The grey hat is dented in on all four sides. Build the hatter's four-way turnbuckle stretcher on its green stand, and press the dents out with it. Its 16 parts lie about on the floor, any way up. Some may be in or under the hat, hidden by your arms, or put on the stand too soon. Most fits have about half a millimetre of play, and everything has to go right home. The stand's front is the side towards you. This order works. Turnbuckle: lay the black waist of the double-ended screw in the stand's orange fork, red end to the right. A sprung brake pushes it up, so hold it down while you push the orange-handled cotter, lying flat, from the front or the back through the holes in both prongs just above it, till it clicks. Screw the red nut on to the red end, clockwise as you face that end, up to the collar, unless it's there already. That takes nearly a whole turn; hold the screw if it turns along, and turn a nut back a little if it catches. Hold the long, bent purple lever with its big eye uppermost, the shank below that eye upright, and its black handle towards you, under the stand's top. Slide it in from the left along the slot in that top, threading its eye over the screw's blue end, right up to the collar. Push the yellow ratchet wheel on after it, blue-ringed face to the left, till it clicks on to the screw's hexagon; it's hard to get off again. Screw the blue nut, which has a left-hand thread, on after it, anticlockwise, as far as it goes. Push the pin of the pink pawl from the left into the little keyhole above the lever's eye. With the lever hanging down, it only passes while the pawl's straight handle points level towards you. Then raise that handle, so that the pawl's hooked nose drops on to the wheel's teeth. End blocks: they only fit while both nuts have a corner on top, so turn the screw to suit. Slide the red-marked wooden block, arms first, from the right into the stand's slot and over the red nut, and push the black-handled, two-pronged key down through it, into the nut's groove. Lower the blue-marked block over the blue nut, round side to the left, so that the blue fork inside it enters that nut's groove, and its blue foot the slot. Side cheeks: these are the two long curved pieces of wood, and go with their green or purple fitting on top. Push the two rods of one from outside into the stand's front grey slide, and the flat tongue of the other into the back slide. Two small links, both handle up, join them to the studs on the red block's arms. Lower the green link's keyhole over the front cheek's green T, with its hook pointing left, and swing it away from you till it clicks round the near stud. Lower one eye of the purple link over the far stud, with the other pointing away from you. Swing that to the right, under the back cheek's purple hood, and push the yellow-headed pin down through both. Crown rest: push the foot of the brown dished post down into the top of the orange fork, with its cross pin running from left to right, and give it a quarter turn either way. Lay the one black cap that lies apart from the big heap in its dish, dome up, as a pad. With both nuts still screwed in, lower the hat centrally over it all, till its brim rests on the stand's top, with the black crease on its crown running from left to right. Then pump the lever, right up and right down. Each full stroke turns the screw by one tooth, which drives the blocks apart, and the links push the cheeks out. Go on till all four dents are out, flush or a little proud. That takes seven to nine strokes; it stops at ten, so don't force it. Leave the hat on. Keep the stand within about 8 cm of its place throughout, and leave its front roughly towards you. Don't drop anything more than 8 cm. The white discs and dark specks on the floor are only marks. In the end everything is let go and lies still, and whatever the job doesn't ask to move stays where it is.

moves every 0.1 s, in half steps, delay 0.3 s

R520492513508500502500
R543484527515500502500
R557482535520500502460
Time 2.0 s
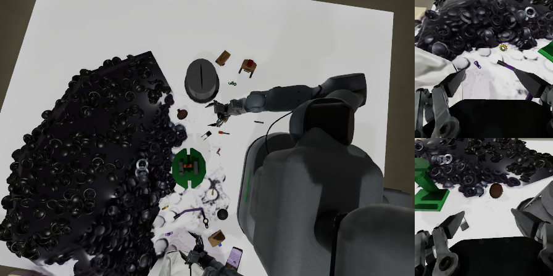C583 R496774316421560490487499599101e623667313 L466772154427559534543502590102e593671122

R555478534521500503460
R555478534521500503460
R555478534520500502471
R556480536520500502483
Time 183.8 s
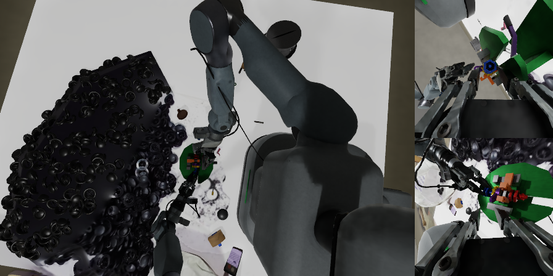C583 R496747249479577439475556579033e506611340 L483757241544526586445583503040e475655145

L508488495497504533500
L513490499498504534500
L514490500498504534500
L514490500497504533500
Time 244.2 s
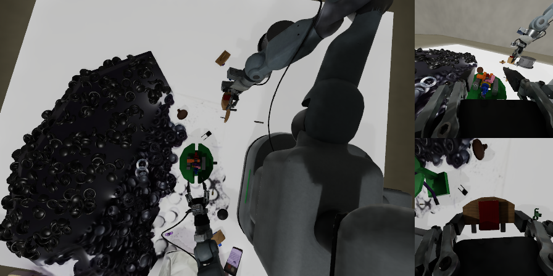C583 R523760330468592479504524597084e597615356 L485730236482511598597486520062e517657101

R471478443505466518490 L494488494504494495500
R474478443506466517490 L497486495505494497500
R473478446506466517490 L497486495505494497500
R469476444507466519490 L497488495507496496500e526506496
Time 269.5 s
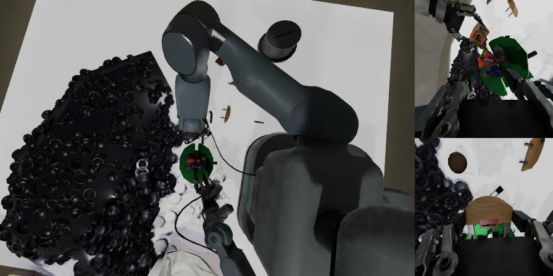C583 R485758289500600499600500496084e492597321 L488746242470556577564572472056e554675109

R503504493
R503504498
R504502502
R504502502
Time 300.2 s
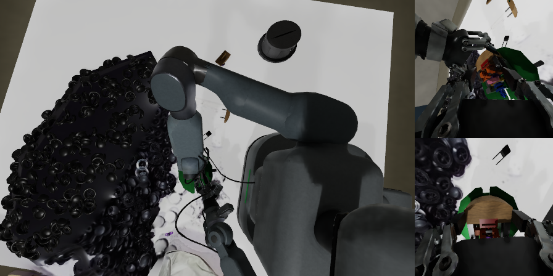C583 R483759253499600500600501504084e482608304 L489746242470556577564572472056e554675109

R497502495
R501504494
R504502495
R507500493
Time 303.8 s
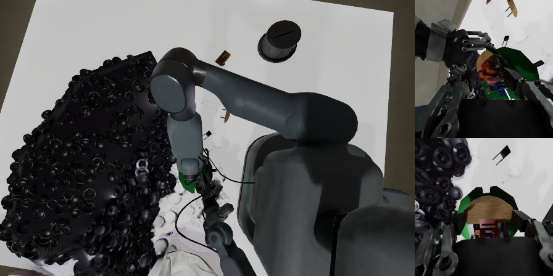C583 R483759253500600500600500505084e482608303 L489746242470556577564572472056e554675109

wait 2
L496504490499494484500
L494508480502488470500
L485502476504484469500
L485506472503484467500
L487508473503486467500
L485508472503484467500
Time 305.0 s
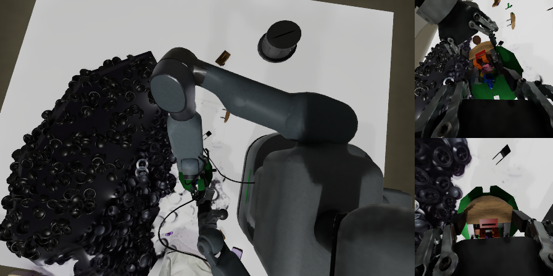C583 R483759253500600500600500505084e482608303 L488749235483563576591540487056e553675109

L488504484501490483500
L489504486500492486485
L493502485503492479485
L487504482503490482489
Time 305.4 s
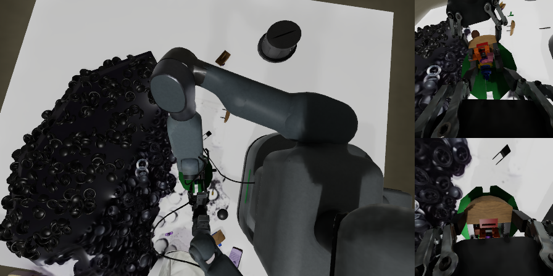C583 R483759253500600500600500505084e482608303 L486751230490564576598518498056e552676109

L488504489501494490500
L493506497501496490500
L491508501501494487500
L489512502501492487500
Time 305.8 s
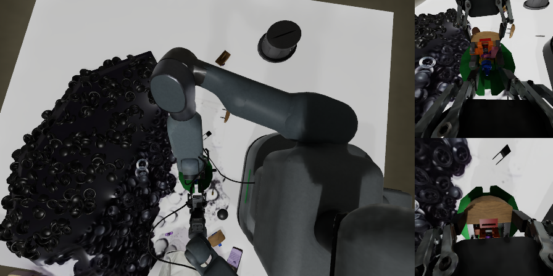C583 R483759253500600500600500505084e482608303 L486752228494564576600505503042e552677110

L491510501501494490500
L494504499
L494500499
L496498500
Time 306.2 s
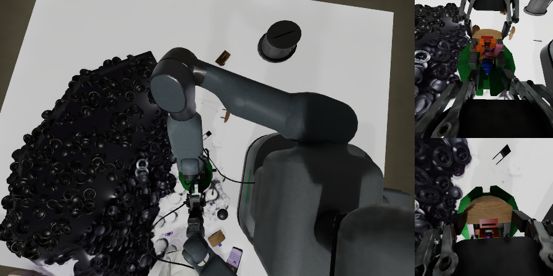C583 R483759253500600500600500505084e482608303 L485754228497564577600496507041e551678112

L496498500
L497496499
hold
hold
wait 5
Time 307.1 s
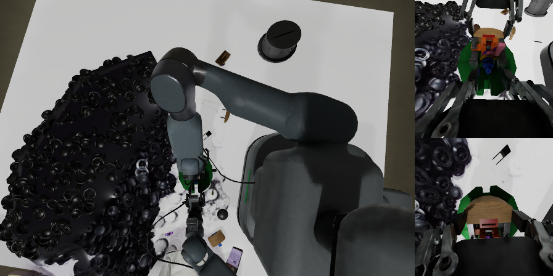C583 R483759253500600500600500505084e482608303 L484754228497564577600495508041e550679113

hold
L498506508
L497510514501502502500
L497514514
L496514509501502502500
L499512510
L499512510
L500512512
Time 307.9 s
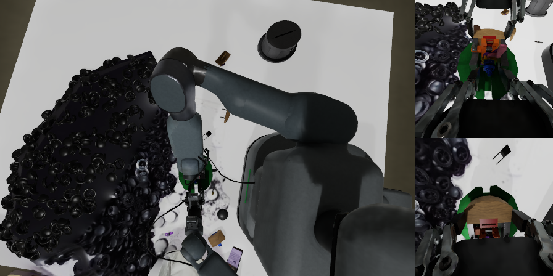C583 R483759253500600500600500505084e482608303 L484755230497563577600496507041e550680114

L498510508498500501460
L499506503498500501460
L498502501500500500472
L498502501501500502475
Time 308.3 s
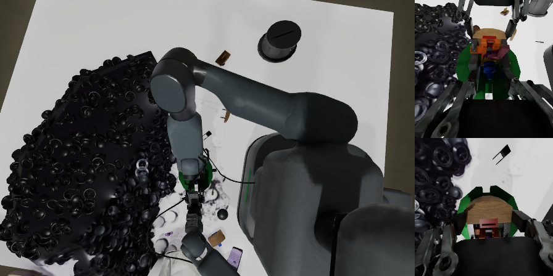C583 R483759253500600500600500505084e482608303 L484757232497563578600496506035e549682115

L500502500501500502475
L500502500500500500475
hold
hold
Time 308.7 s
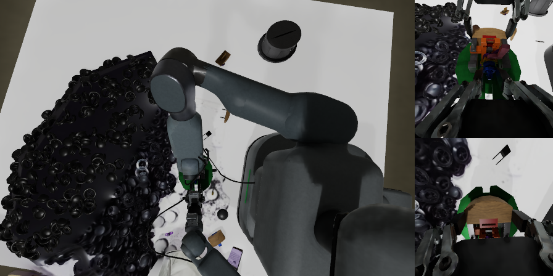C583 R483759253500600500600500505084e482608303 L484757232497563578600497506026e549682116

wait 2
R500500496
R500500493
R501500490 L498500501
R499500487
R499498487
R499500487
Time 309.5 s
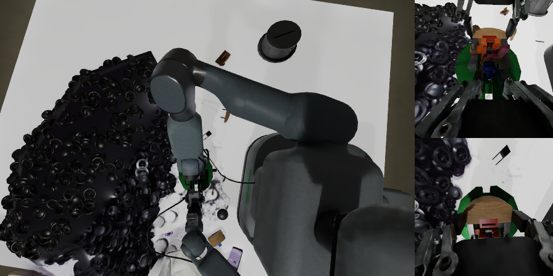C583 R484759253500600501600500505084e482609303 L484757232498563578600497506026e549682116

R499500487
R499500487
R499500487
R499498487
R499498487
R499500487
R499500487
R499498487
R499498487
R499500487
R499500487
R500500488
R500502493
R499502491 L498498501
R501502490 L500498500
R500502493 L497498499
R500502496 L496500500
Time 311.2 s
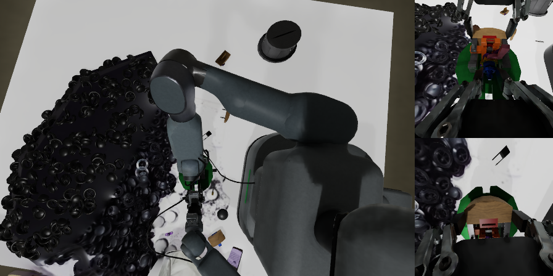C583 R484759253500600501600500505084e482609302 L484757232498563578600496506026e549682116

hold
R500502496 L497502499
R500502496 L500502500
R500502496
R500502496 L500500500
R500502496 L502498499
R500502496 L500498500
R500502496 L497498499
R500502496
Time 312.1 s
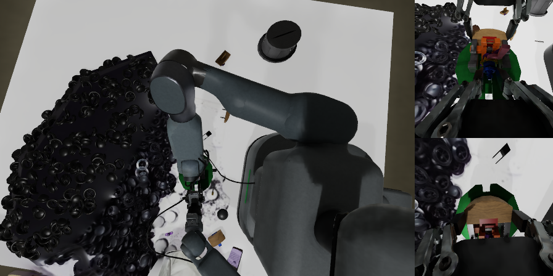C583 R484759252500600500600500505084e482609302 L484757232498563578600496506026e549682116

R500502496 L498500501
R500500496
R500500496
R500502496
R500502496
R500502496
R500502496
R500502496
R500502496
R500502496
R500502496
R500502496
R500502496
R500502496
R500500496498500501514 L498500501500500500514
R501500497498500501507 L498500501500500500511
R501500497498500501505 L500500500500498500508
R501504516
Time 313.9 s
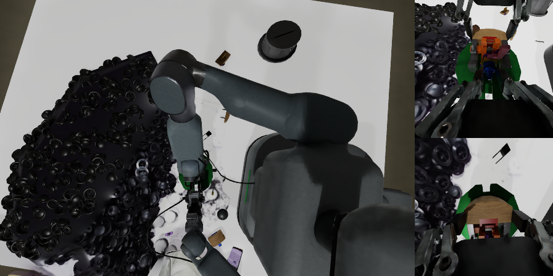C583 R484759252500600500600500505084e482609302 L484757232498563577600496506026e549682116

R501506516
R502506518 L500496500
R502506518 L500496500
R502506518
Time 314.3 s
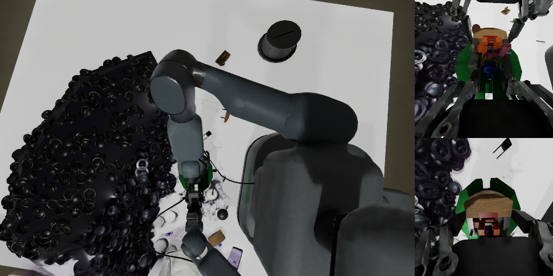C583 R484759249499600498600501505091e482609302 L484758232497563577600496507035e549682116

R501506516
R502506518
R500504514
R499504513
R500504512
R500504512
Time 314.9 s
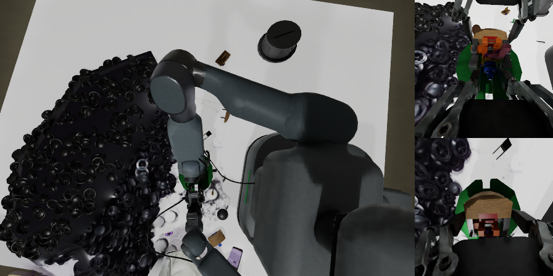C583 R484759250499600498600501505091e482609302 L484757232497563577600496507035e549682116

R500504512
R500504512
R500504512
R499502510
R499502506
R498500504
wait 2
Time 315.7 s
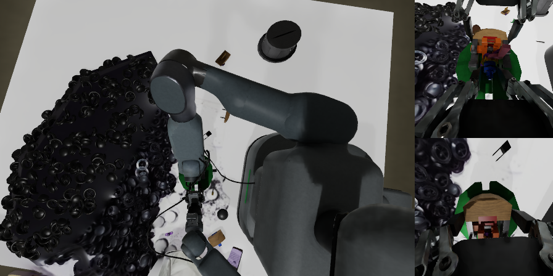C583 R484759251499600499600501505091e482609303 L484757232497563577600496507035e549682116

hold
R502470506500504500500
R502440511
R512448526496516500500
R525470543492528503500
R536492557492532503500e531484561
R537502555492532503500e528484548
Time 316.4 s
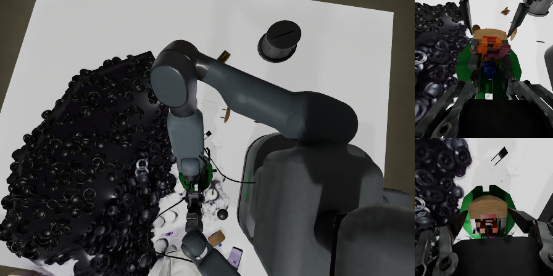C583 R484752253498600499600502501091e484604307 L484757232497563577600496507035e549682116

R532516558494530502500
R533528555494530502500
R533536552494530502460
R535538549493530500460e533530548
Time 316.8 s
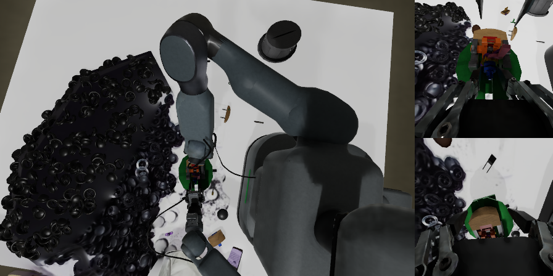C583 R489751264495600494597504478091e491602320 L484757232497563577600496507035e549682116

R531536549493528500468e536530546
R527536554494528502487
R524538553495530503500
R528540551495528503500
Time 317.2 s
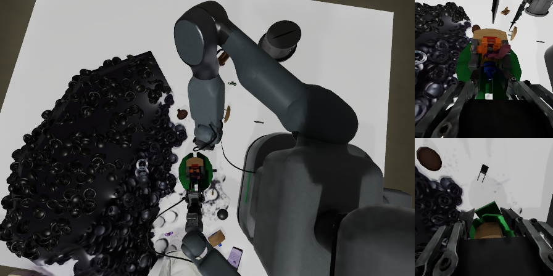C583 R494758274491599490590504457056e498607331 L484757232497563577600496507035e549682116

R526546545496526500500
R523552544496524500500
R517554541497522502500
R518554540498520501500
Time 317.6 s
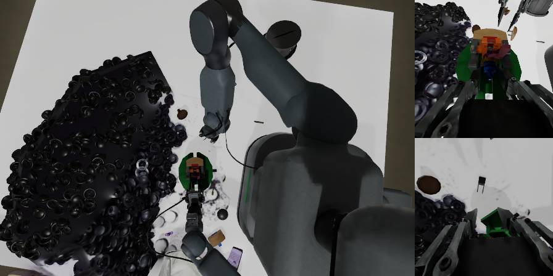C583 R499765284487598488580503440048e506614340 L484757232497563577600496507035e549682116

R512534523498512501500
R506528517498510501500
R503528517497510502500
R508530521498510501500
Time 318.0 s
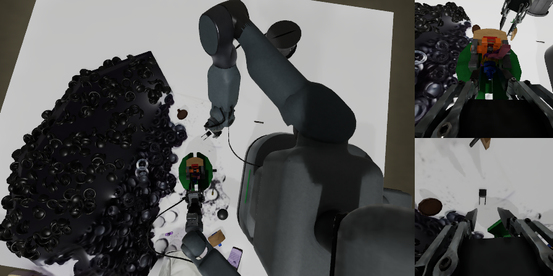C583 R503775292485598487570502429048e511622344 L484757232497563577600496507035e549682116

R507524515498508501500
R502520506
R500518504500504500500
R500516500e508516502
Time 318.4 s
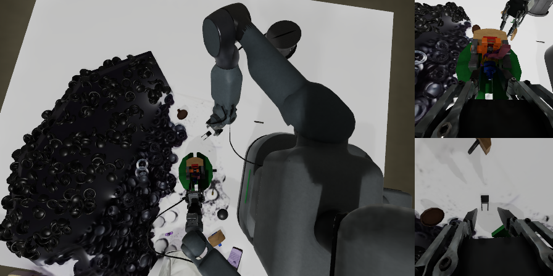C583 R504781296482598487565502424048e514626345 L484757232497563577600496507035e549682116

R499514498e509514504
R499512503498502501500
R499512503
R499512503499502498500
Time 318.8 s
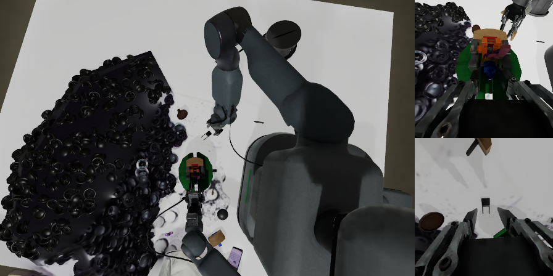C583 R504784296482598487563502423048e515629345 L484757232497563577600496507035e549682116

R499508498
R498502497
hold
hold
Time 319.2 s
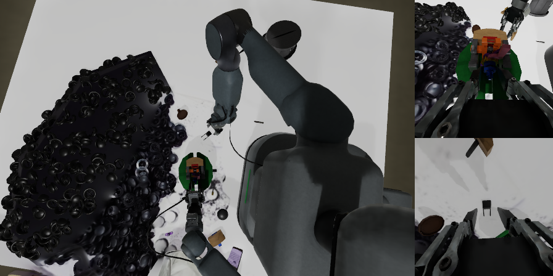C583 R504786297482598487562501422048e515631345 L484757232497563577600496507035e549682116

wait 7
R498516497500500500487
R494530494500500500487
R493524497500500500491
R491520501
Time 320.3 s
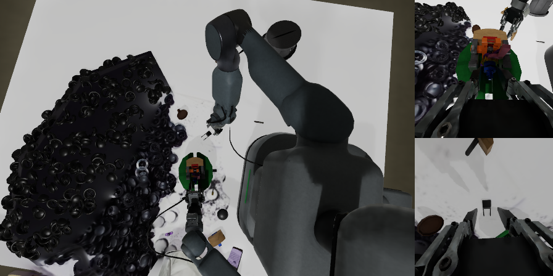C583 R504787297482598487562501422046e515631345 L484757232497563577600496507035e549682116

R493522500
R493522500
R497512502
R494510502
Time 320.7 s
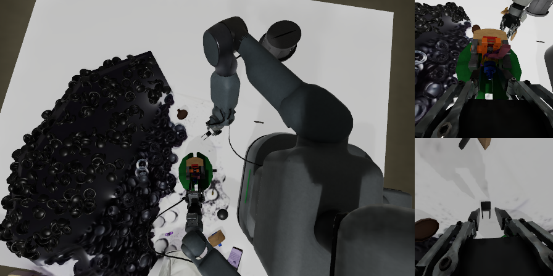C583 R503792296483598487562500422035e514635343 L484757232497563577600496507035e549682116

R494512502
R494514502
R497510502
R496510500
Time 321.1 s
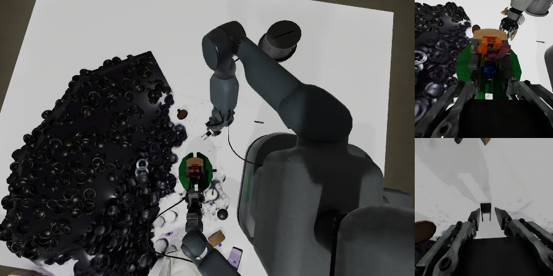C583 R503795295483598487562500422035e513638341 L484757232497563577600496507035e549682116

R496510500
R496508500
R497504502501500502464
R497500502501498502464
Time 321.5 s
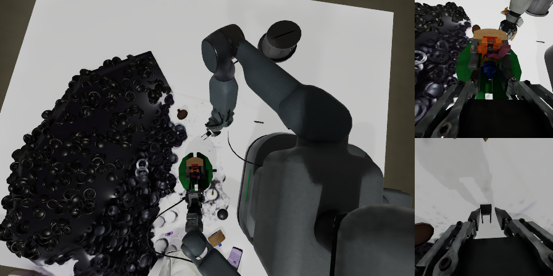C583 R503797295483598487562500422035e512640340 L484757232497563577600496507035e549682116

R497500502501500502475
R497500502500500500475
R498500504500500500475
hold
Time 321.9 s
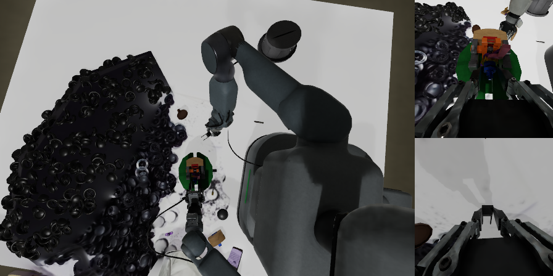C583 R502798295482598487563501422026e512641340 L484757232497563577600496507035e549682116

R498500504
R498500504
R498500504
R498500504
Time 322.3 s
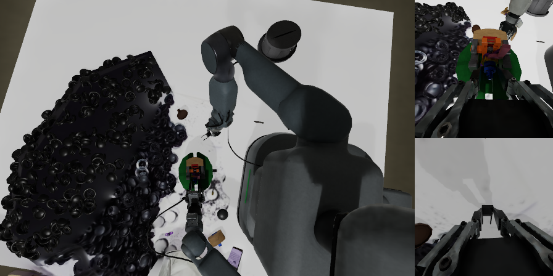C583 R502798295483598487563500422026e512640340 L484757232497563577600496507035e549682116

R498500504
R498500504
R498500504
R498500504
R498500504
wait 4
R500470500 L500496496
R499440498500502500490 L501492490
R500450488 L499492491
R501454476500516496490 L501490490
R500446474505532492490 L501486487
R489438460503536493490 L500484481
R489442457500534493490 L500482481498502497500
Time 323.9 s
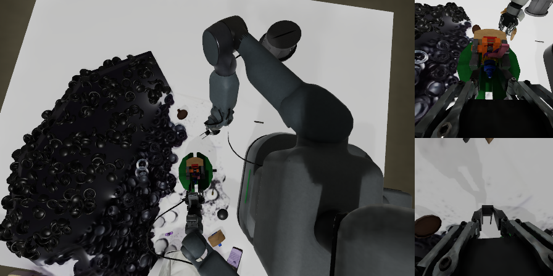C583 R501789296482598489560502420026e513634343 L484756231497563577600496507035e550681114

R492446460501534490490 L499486487497502492500
R490448461501534490490 L492486495498500489500
R487448461500534488490e509494506 L492492498498500489500
R489450464499534487490e509496506 L492494498496500490500
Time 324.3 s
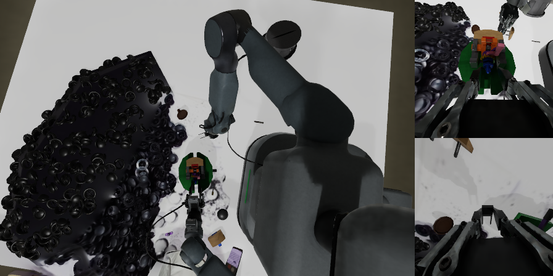C583 R500779292487599498536503407026e515630345 L484753227499564577600494506035e549678112

R486452464497534488490 L496498500496500490500
R488452465499532487490 L498498504498502489500
R486456466499532487490 L498500504497502488500
R485460465496532486490 L495500503497500488500
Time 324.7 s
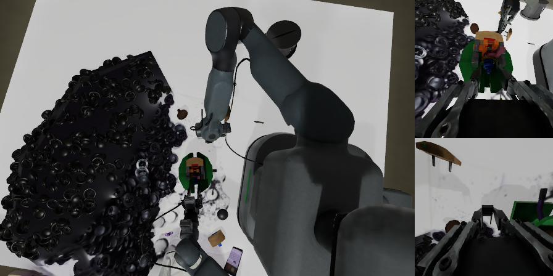C583 R499769287497600501510502401026e516628346 L483751227504565576599487506035e546679112

R482466469496532486490 L496498505498500489500
R482468471496532486490 L495500503497500488500
R482468471493530485490 L495498503497500488500
R483468473492530484490 L495498503498500489500
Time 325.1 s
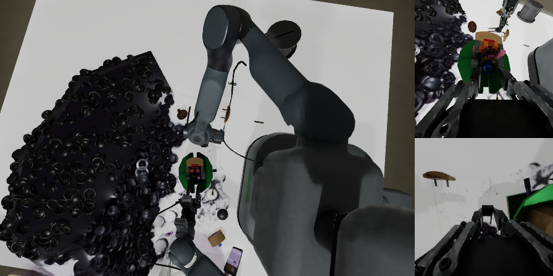C583 R498761282509600500485501401026e514626345 L483750227511566574598479505035e542680114

R481468474491532482490e507506503 L498500504498502489500
R482468471491532482490e508508505 L498500504497502488500
R485470472489532483490 L495498503497500488500
R486470474488530484490 L495498503497500488500
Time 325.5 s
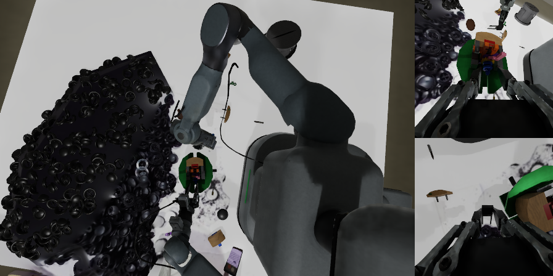C583 R496754276521597492463501407026e514625345 L483750228516566573596471505035e538681116

R487470475487530482490 L496500505497500488500
R488470474484530482490 L496500505498500489500
R487472475484528482490 L498500504498502489500e469494503
R487472475484528482490 L497500502497502488500e466492503
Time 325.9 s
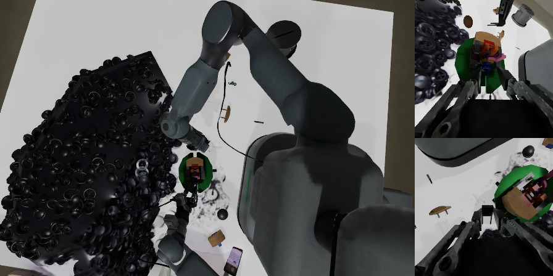C583 R494748271531593478442500418026e515626346 L482749228523566571593463505035e533682118

R486470474480528484490 L494500499495500489500
R487470475480528484490 L496500500495500489500
R489472476480528484490 L498498504497502488500
R488472474477528486490e529520512 L496500505497502488500
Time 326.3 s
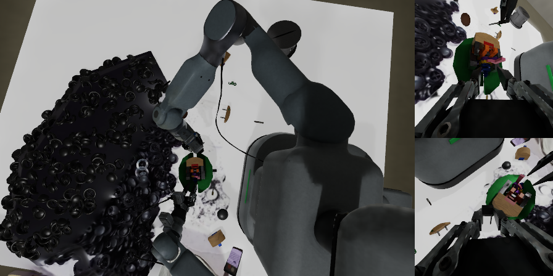C583 R492741265537584460426500432026e517627347 L482748229529565570590456505035e527681119

R489476476475526487490e532524513 L495500503497500488500e465486501
R488480474475526487490 L496500505498500489500e463482497
R489484471476526489490 L495504496494502490500
R487486473475526490490 L497502499495500489500
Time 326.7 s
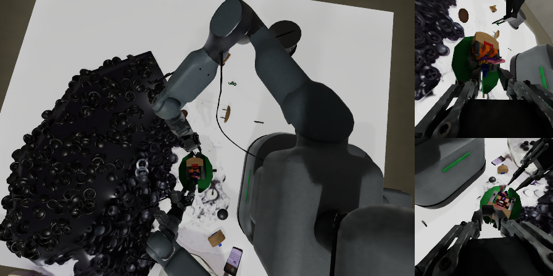C583 R489735260535572440414500449026e522630350 L482747230535564569585448504035e522681121

R490488473472526489490 L495498503498500489500
R487490475473526491490 L497500502497502488500e462482503
R489492476474526493490 L495500503497500488500e448468497
R487488473472526494490 L493504497494500490500
